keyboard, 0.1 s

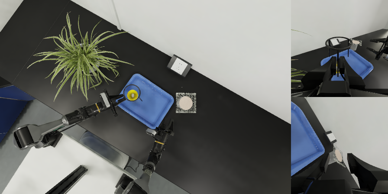R 134 971 -24, 36 7 93, 45 -89 -10, 41. L -130 917 103, 87 27 41, 43 1 -90, 5. Camera 1126, 0 99 12, 100 0 0

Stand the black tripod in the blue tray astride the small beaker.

R> d6 f9 k3 l5 z2 L> x5
